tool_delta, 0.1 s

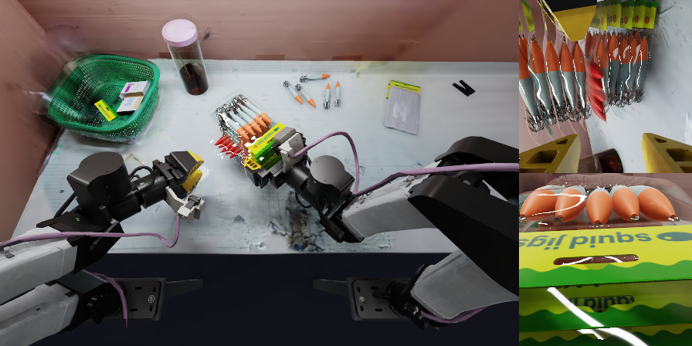R 16 450 269, -65 15 74, 75 0 66, 94. L -139 446 216, 68 38 63, -27 92 -27, 42. Camera 554, 0 91 42, 100 0 0

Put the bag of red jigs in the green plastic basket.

R500498507501499500500 L500500500500500500499
